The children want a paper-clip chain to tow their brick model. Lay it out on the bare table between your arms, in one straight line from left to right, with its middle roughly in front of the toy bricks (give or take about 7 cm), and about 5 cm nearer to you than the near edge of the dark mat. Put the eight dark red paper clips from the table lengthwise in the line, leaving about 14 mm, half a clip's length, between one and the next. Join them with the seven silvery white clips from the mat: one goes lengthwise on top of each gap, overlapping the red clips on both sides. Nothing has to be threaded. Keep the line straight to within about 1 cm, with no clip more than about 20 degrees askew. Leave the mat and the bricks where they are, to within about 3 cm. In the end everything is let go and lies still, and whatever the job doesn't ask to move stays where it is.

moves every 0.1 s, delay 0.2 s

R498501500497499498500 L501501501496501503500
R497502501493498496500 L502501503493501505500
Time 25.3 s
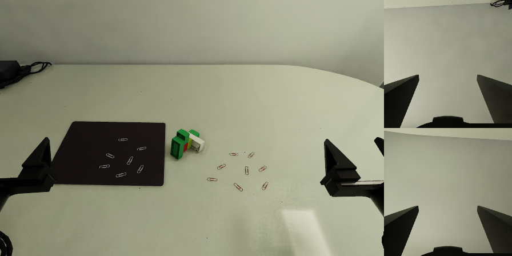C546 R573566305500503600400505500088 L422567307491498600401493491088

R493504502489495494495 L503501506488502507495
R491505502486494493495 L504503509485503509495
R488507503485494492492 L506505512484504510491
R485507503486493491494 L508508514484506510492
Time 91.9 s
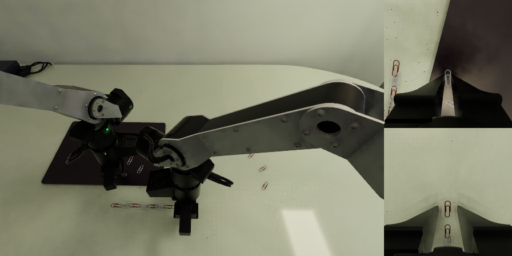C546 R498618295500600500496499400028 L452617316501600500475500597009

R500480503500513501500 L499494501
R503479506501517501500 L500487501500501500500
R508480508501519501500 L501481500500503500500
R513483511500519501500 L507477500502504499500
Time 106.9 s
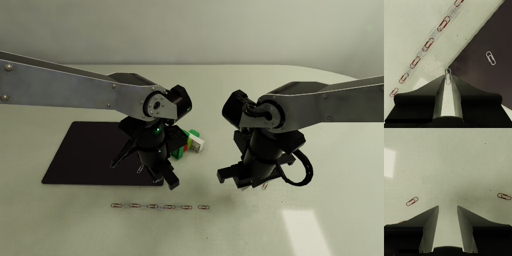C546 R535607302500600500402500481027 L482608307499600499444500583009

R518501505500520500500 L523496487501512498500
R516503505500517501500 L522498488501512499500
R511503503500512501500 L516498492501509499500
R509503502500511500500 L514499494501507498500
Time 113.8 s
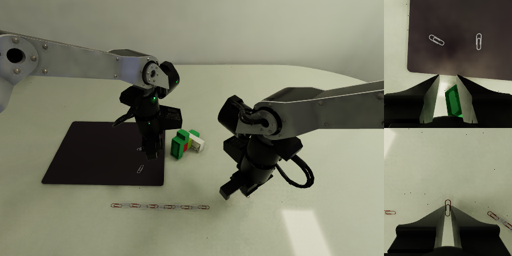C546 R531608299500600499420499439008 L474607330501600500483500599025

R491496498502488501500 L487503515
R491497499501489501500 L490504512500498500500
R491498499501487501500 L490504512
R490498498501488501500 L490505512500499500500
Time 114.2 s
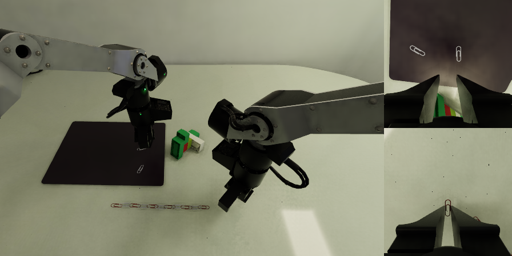C546 R528608297500600498435499424008 L469608337501600500480500598025

R493497500501493501500 L493503508
R493499501502492501500 L495504506500499500500
R492500500502489501500 L496504506
R491501499501488501500 L495505506500499500500
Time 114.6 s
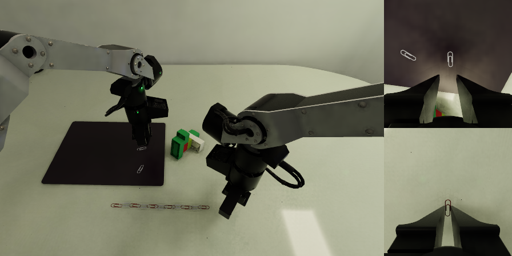C546 R526609296500600498445499416008 L467609340501600500478501598025

R494500500501492501500 L496503505
R495501501501491501500 L498501504
R494501501502488501500 L499500503
R494502500501488501500 L499500502
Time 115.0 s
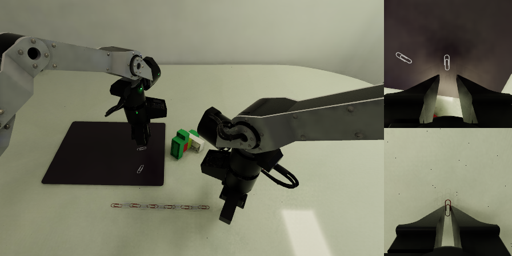C546 R524610295500600498457499410008 L466611341501600499477501597025

R496500500501493501500
R497498501
R498497501
R498496501
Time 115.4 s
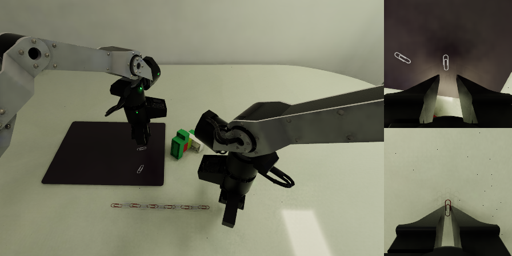C546 R523612295500600498466499406008 L465611341501600499477501597025

R498496501
R497496501
R498497501
R499497501
R499498501
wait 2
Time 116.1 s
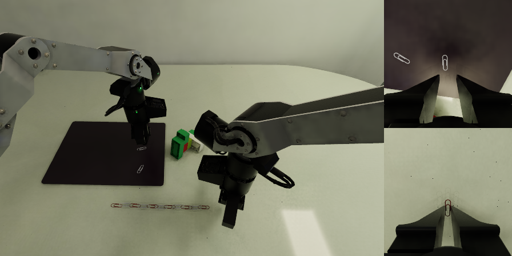C546 R522612295500600499467499406008 L465611341501600500477501597025

hold
R495503499500492500500 L496503495
R490506497500483500500 L491507491
R490510497500480500500 L490512489
R494514498500481499500 L492513492
R498514499500490499500 L496511495
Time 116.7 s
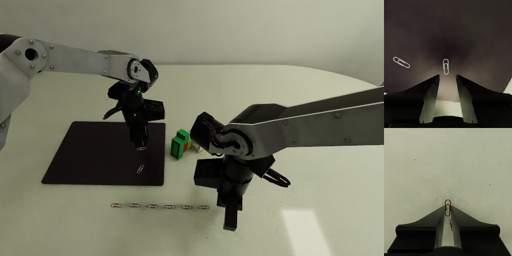C546 R520613294499600499487499401008 L463613340501600500477500597025

R500512499 L498509497
R502509499 L500507498
R502507499 L500505498
R501504499 L500504498
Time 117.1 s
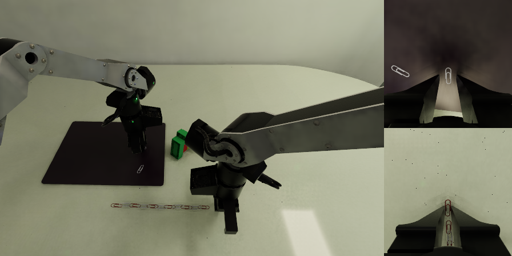C546 R518617295499600500495500400008 L462617339501600501477500597025

R501503499 L500503498
R501502499 L500502498
R501502499 L500502498
R501502499 L500502498
R501502499 L500502498
R501502500500500500520 L500502498500499500481
R501501500500500500520 L500502498500499500481
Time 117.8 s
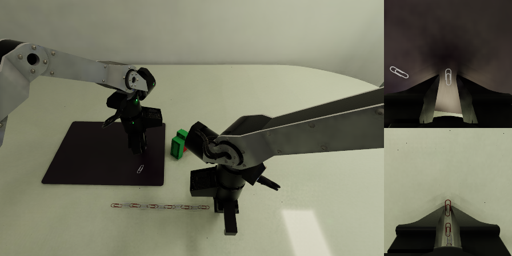C546 R519617294500600500496500400008 L462617339501600501477500597025

R501501500500500500513 L499502499500499501488
L499502500
R500496500 L499498500
R500491500 L499493500
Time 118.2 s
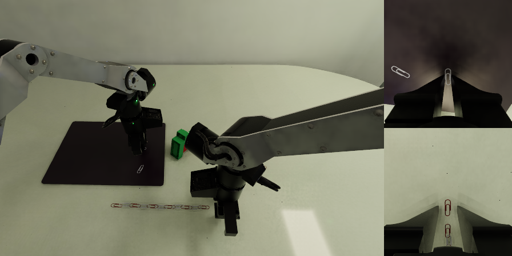C546 R519618294500600500496500400027 L463617339501600501477500597009

R502486502500496500500 L501486498500501500500
R502481504500492501500 L505480497500503499500
R508479509501491501500 L514475492501505499500
R515480513501491501500 L523473487502506498500
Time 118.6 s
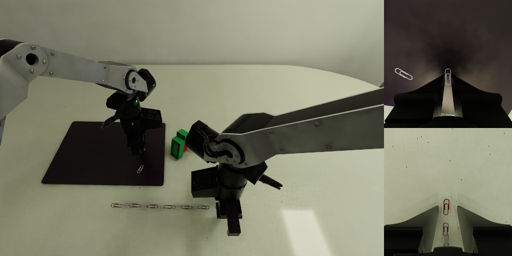C546 R519614294501600499503499400028 L462616337499600498477502597009

R521484515501492501500 L530477481502506498500
R523488516500492501500 L532481478501505499500
R520492513500494501500 L527486478500504499500
R520494513500495500500 L528490478500504499500
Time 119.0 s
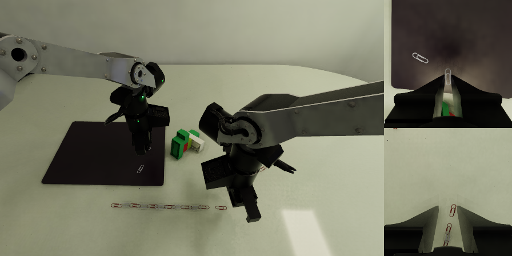C546 R527609299500600500518500402028 L471609331500600500484500599009

R522495514500494500500 L530491476501504499500
R523497515500495501500 L530492476501505499500
R523497515501494501500 L530493476501505499500
R524498515501493501500 L531493476501504498500
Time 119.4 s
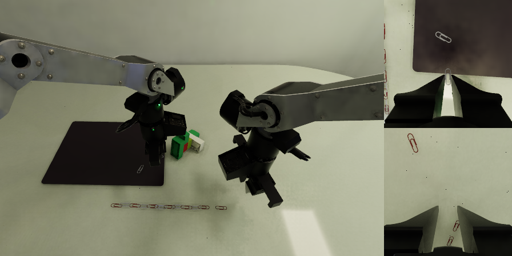C546 R535608304501600499527499404028 L481608322500600499489501599009

R523498515500494501500 L530493477501505498500
R523499515500495500500 L531495476500505498500
R523501516500494500500 L532496476500504499500
R522503514500494501500 L531497476500504499500
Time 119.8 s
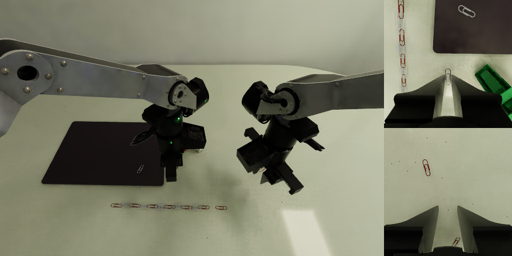C546 R545607310500600500538500407028 L491608314500600500493500600009

R520504513500495501500 L527499479500505499500
R516504511500495500500 L522500482500504499500
R512503510500496501500 L519500486500503498500
R510502508500497501500 L517499489500503498500
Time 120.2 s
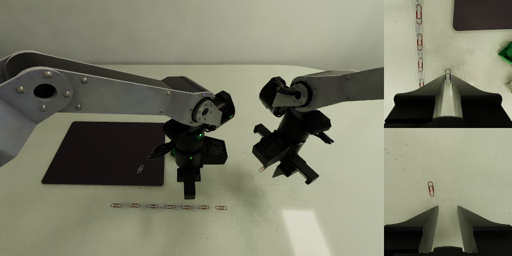C546 R553609314501600499547499412028 L500609305499600500498500600009

R508502507 L513498491
R506502506501498501500 L511498492
R505502505501497501500 L510498494500502499500
R505503504500497501500 L510498494
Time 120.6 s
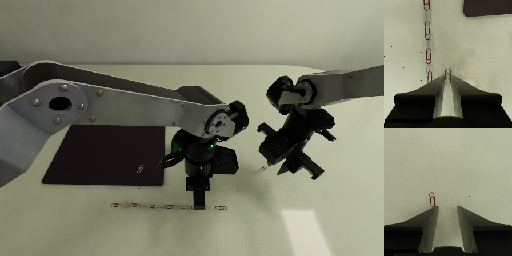C546 R556610316501600499551499414028 L504610302499600500500500600009

R505503503500497500500 L509498494500502498500
R505503504500497500500 L509498494
R504502504 L508498495500502499500
R503502503 L506498496
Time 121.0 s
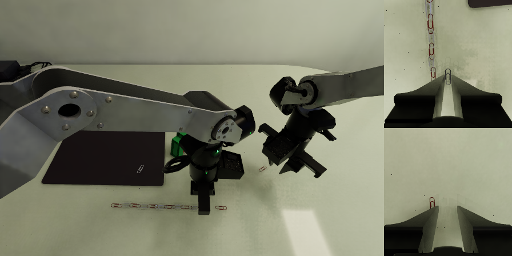C546 R558611317501600499555499417028 L507611301500600500502500600009

R501500502 L504497497
R501499502 L504495498
R501499502 L504494498
R501499502 L504495499
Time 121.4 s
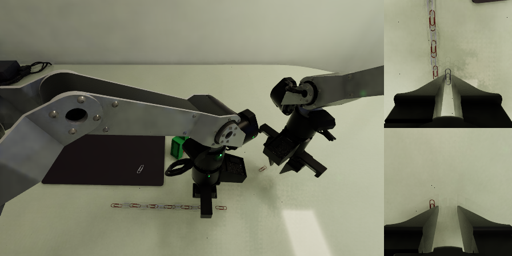C546 R558611318501600499555499417028 L507612300499600500504500600009

L503495499
L502496499
L501497499
L501497499
L501498499
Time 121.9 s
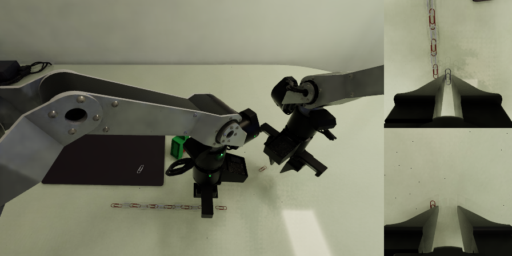C546 R559611318501600500555499417028 L508612300500600500504500600009

hold
hold
hold
R494503502 L504502496
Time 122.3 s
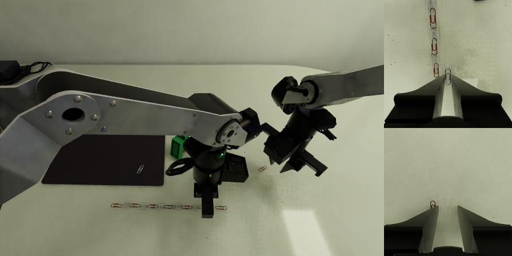C546 R559611318501600500555499417028 L508611299500600500504500600009

R489505504 L509504491
R485508505 L511507488
R484509506 L512509488
R487509505 L508511491
R491509503500501500500 L506511493
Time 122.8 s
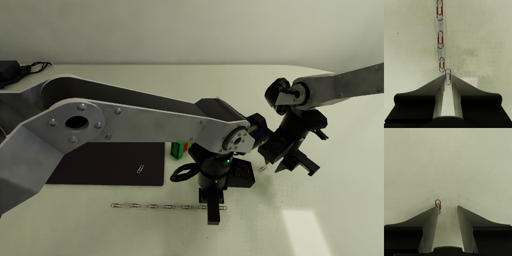C546 R555614320501600499555499416028 L511612296501600500504500600009

R494509501 L502512497
R496509500 L500513499
R498507499 L498511499
R498506498 L498509499
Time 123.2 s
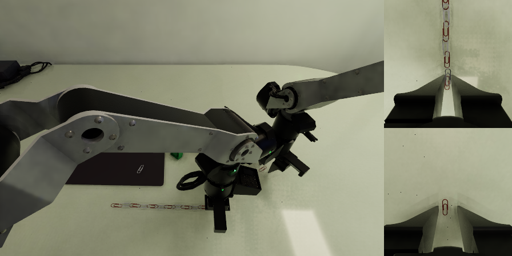C546 R553617322500600500554500416028 L514615294502600501504499600009

R498504498 L499506499
R498503498 L499504500
R498502498 L499504499
R498502498 L499504499
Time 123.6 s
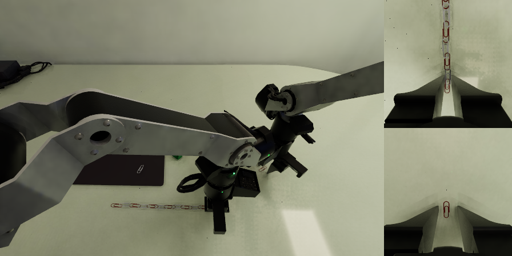C546 R553618321500600500554500416028 L514616294501600501504499600009

R498502498 L499504499
R498502498 L499503500
R498502498500499500479 L499502500500501500519
R498502498500499501479 L499501500500501500519
R499502499500500501489 L499500500500501500513
R499502500
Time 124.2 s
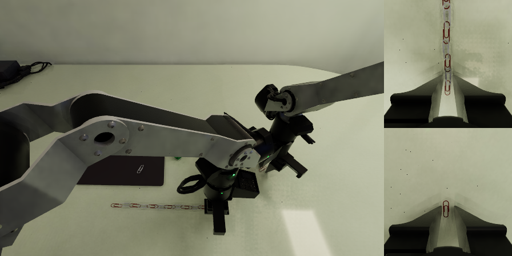C546 R552618321501600500554500416008 L513617294501600500504500600024

R500497500 L500495500
R499493500 L500491500
R499486499500503500500 L498485502500494500500
R498479499501507500500 L498481504501488499500
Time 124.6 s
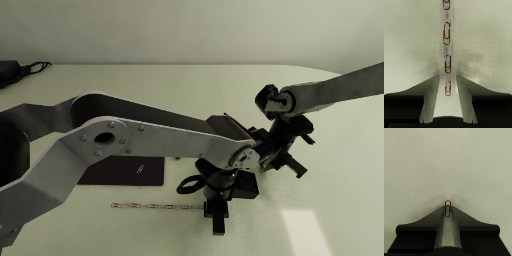C546 R552618321500600500554500416008 L513617294499600500505500600025

R495475497501509500500 L491479509501484498500
R492475494501510500500 L484479513501482499500
R489479488501510500500 L475482519500481499500
R487482485502510500500 L470487520500481500500
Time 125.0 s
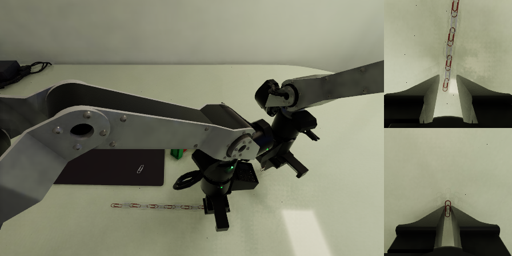C546 R550612318500600499543499410008 L510610296501600500485500599025

R492488489501506500500 L477492515500487500500
R493493487500505500500 L477495514501489500500
R490494484500508500500 L472496517501486500500
R490494486501505500500 L475497516500487500500
